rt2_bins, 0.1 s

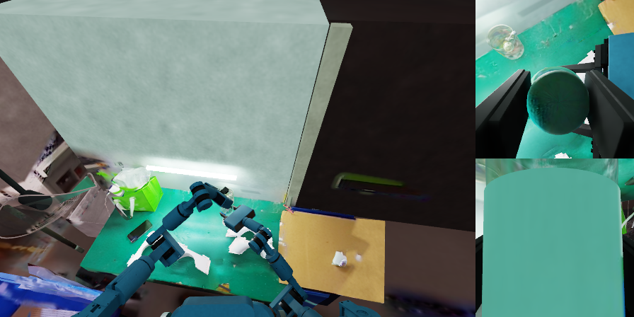R 592 16 256, 65 63 -43, -69 72 2, 63. L 592 13 362, 36 -34 -87, -68 -73 0, 32. Camera -45 -48 1334, 69 0 -72, -2 -100 -1

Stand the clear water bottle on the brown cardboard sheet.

0 128 128 128 128 128 128 60 128 128 128 128 128 128 3
